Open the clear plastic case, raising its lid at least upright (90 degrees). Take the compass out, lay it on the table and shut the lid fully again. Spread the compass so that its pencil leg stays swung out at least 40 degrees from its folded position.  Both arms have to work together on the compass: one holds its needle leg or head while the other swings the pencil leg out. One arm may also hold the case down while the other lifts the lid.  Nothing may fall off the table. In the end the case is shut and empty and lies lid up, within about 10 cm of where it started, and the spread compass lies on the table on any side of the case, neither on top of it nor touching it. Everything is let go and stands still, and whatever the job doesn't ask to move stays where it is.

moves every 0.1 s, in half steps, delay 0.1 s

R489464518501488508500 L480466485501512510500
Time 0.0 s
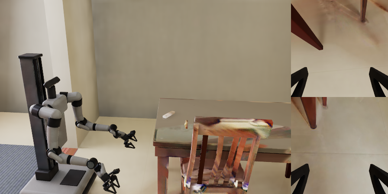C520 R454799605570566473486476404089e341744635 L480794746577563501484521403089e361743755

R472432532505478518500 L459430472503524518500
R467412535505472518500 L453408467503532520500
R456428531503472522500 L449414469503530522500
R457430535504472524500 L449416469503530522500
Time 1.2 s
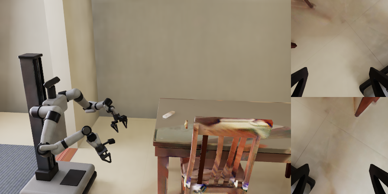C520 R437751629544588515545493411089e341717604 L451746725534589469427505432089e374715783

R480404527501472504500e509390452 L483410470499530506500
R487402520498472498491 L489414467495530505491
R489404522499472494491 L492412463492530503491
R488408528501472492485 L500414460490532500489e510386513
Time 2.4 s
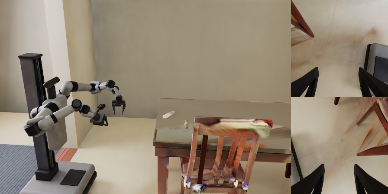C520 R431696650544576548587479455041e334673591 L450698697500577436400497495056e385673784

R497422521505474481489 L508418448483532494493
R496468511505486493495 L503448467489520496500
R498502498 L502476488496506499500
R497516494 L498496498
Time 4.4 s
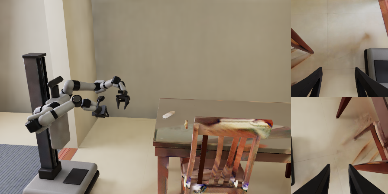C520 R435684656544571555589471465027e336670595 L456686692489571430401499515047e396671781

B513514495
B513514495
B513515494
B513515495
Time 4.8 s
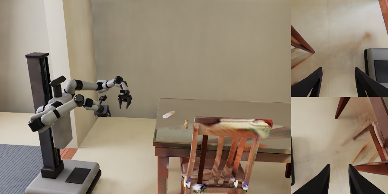C520 R438684658545571555589471464027e338670598 L460686694489571430401499516047e401671784

B513515495
B513515495
B512515495
B512515495
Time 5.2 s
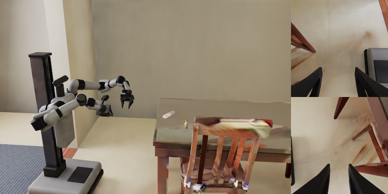C520 R441684660545571554589471463027e341670601 L464686695488571430401499517047e405671786

B512515494
B513514495
B513514495
B513514495
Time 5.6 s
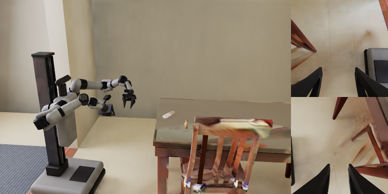C520 R445684662546571554588471462027e344670604 L467686697487571431402499518047e410671789

B513515495
B513515494
B513515494
B513515495
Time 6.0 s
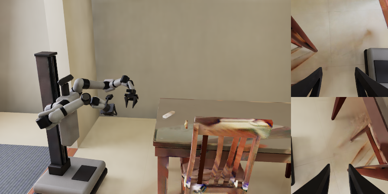C520 R448684664547571553588471461027e346670607 L471686699486571431402499519047e415671791

B513515495
B513515495
B513515495
B513514495
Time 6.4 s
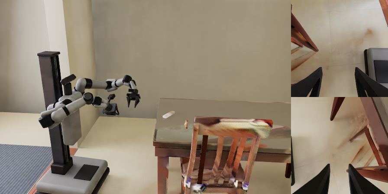C520 R452684666547571553587471461027e349670610 L475686700485571431402499520047e420671793

B513514495
B513514495
B513515494
B513515495
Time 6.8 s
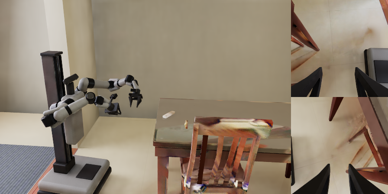C520 R455684668548571552587471460027e352670613 L479686702485571431402499521047e425671795

B512515495
B512515495
B512515495
B513515494
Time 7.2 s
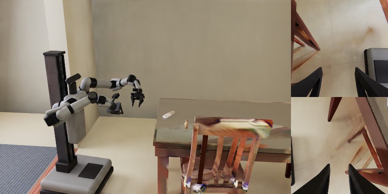C520 R459684669548571552586471459027e355670616 L483686703484571431402499522047e429671797

B513515495
B513515495
B513515495
B513514495
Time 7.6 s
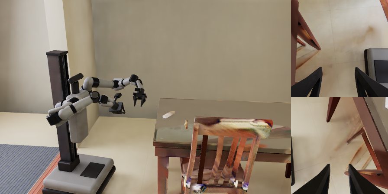C520 R462684671549571551586471458027e358670619 L487686705483571431403499523047e435671799

B513514495
B513514495
B513515494
B513515494
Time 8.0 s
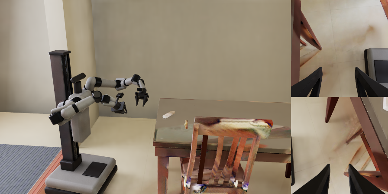C520 R466684673549571550585471457027e361670622 L491686706482571432403499524047e439671801

B513515495
B513515495
B513515495
B512515495
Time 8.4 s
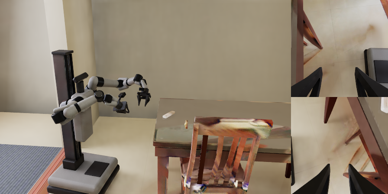C520 R469684674550571550585471456027e364670624 L494686707482571432403499525047e444671803

B512515495
B512515495
B513515495
B513515494
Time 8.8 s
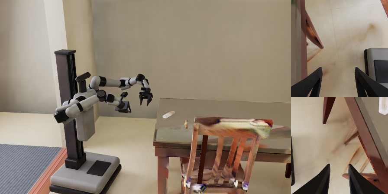C520 R473684676550571549584471455027e367670627 L498686709481571432404499526047e449671805

B513515494
B513515495
B513514495
B513514495
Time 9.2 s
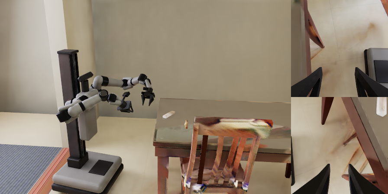C520 R477684678551571549584471454027e370670630 L503686710480571432404499528047e455671807

B513514495
B513515495
B513515495
B513515495
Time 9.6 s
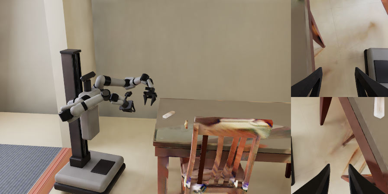C520 R480684679552571548583471453027e373670633 L506686711479571432404499529047e459671808

B513515495
B512515494
B512515494
B512515495
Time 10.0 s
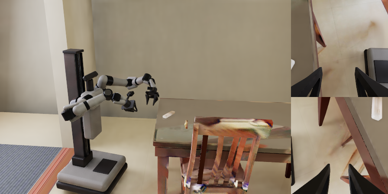C520 R483684681552571548583471452027e376670635 L510686712479571433404499530047e464671810

B513515495
B513515495
B513515495
B513515495
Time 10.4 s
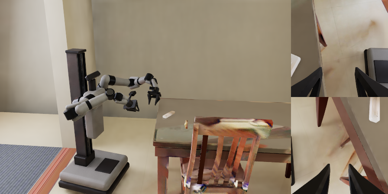C520 R487684682553571547582471451027e379670638 L514686714478571433405499531047e469671812

B513515495
B513515495
B513515494
B513515494
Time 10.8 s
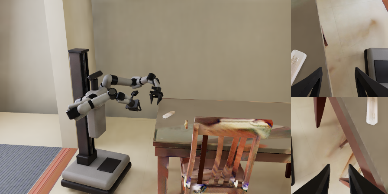C520 R491684684553571547582471450027e382670641 L518686715477571433405499532047e474671813

B512514495
B512514495
B512514495
B513515495
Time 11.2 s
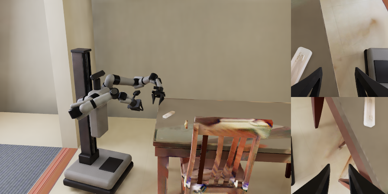C520 R494684685554571546581471449027e386670643 L522686716476571433406499533047e480671815

B513515495
B513515495
B513515495
B513515494
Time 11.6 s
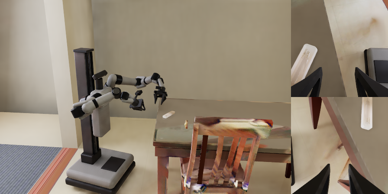C520 R498684686554571545581471448027e389670646 L526686717476571434406499534047e485671816

B513515494
B513515495
B512515495
B512515495
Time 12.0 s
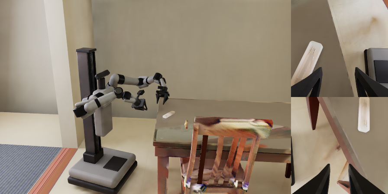C520 R502684687555571545580471448027e392670648 L530686718475571434406499535047e490671818

B512515495
B513515495
B513515495
B513515495
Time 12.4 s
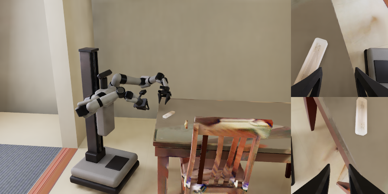C520 R505684689555571544580471447027e395670651 L534686719474571434407499536047e495671819

B513515495
B513515494
B513515494
B513515495
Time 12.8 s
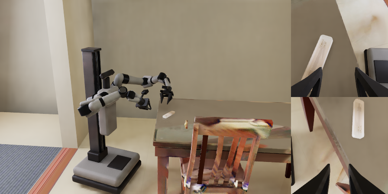C520 R509684690556571544579471446027e399670653 L538686719474571434407499537047e500671821

B512515495
B512515495
B512515495
B513515495
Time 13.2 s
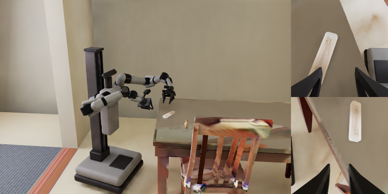C520 R513684691556571543578471445027e402670655 L542686720473571435407499538047e505671822

B513515495
B513515495
B513515494
B513515494
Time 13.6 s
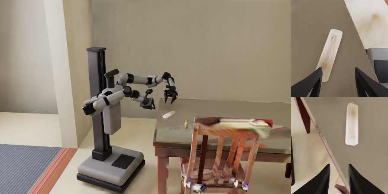C520 R517684692557571542578471444027e405670658 L547686721472571435408499539047e510671823

B513515495
B512515495
B512515495
B512514495
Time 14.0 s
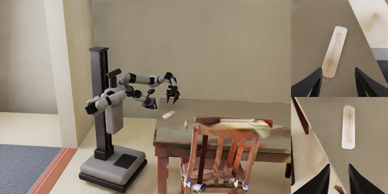C520 R521684693557571542577471443027e409670660 L551686722471571435408499540047e516671824

B513514495
B513514495
B513515495
B513515494
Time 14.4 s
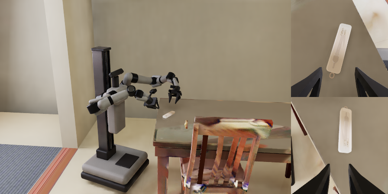C520 R524684694557571541577471442027e412670662 L555686722471571436409499541047e521671825

B512515494
B512515495
B512515495
B513515495
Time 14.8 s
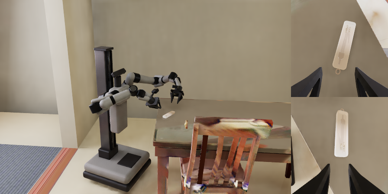C520 R528684695558571540576471442027e415670664 L559686723470571436409499542047e526671826

B513515495
B513515495
B513515495
B513515495
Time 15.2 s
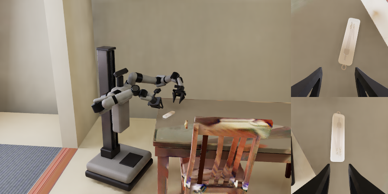C520 R532684696558571540575471441027e419670667 L563686724469571436410499543047e531671827

B513515494
B512515494
B509511496
B506508498
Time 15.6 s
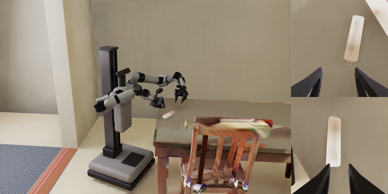C520 R536684697559571539575471440027e422670669 L567686724469571437410499544047e536671828

B503504499
hold
hold
hold
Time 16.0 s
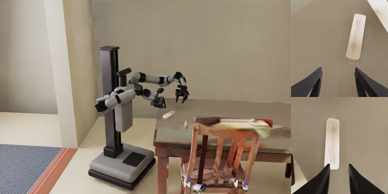C520 R537684697559571539574471440027e423670670 L568686725468571437410499544047e538671828

R499512507489500492500 L480516488
R498526514479502481500 L459532476
R496540522477500481500 L451538471
R494558519481502489500 L455542474
R497558515487502493500 L468532481
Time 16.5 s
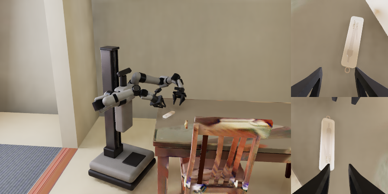C520 R537685698570566526567451444027e418671671 L561691720470571437410501544047e538674828

R497552515490500494500 L471524483500500500500
R497540511492500493500 L475522486
R497526511492500493500 L478520487
R498522510493500495500 L481518489
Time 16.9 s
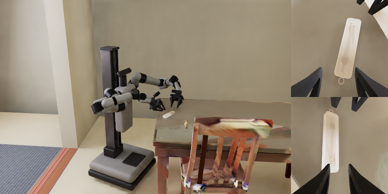C520 R536691700574564521563444447027e416676672 L557694718470572437410501544047e539676827

R499516507 L486514491
R500518504497500499500 L488514495
R500516504496500497500 L494516496
R500512504 L495516498
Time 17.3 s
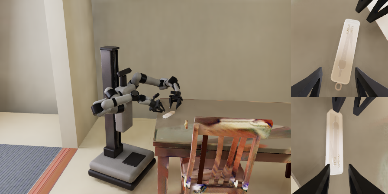C520 R536694701575563519562441448027e416678673 L555696717470571437410501544047e539678827

R500512504 L496514497
R502510504 L497514499
R501508502 L497514499
R501504502e499510503 L499510498
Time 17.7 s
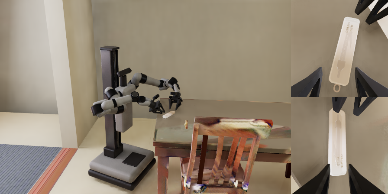C520 R536697701575563519562441448027e415679673 L555698717470571437410500544047e539679827

L499506498
R500506500 L499504498
R499508503 L501504497
L501504497
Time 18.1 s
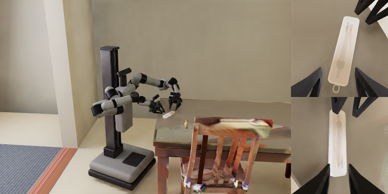C520 R536697702576562519562440449027e415680674 L555698717469571437410500544047e539679827

R501494502 L500504500
R501496502
hold
hold
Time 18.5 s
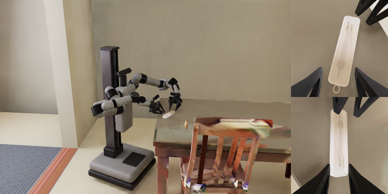C520 R536697702576563519562441449027e415680674 L555699717470571437410500544047e539679827

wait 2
R501502502 L497506499
R501504502 L495512498
R501504502 L495512498
R502506504501500497500 L497510499
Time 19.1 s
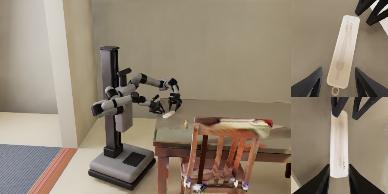C520 R536697702575563519562441449027e416680674 L554700716469571437410500544047e539680827

R502508504 L500510500
R501510502 L500508500
R498508501 L500504500
R498508501
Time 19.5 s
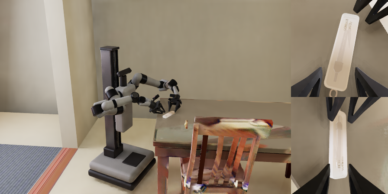C520 R537697702576562519561440449027e415680674 L553702716469571437410500544047e539681827

R498508501
R498508501
R500504500
hold
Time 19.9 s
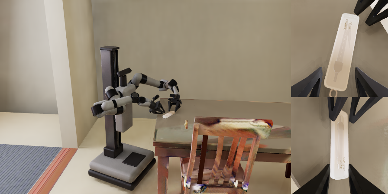C520 R536698703576562519561440449027e415680674 L553702716469571437410500544047e539681827

hold
L500500500499500498484
L500500500499500498484
L500500500500500500493
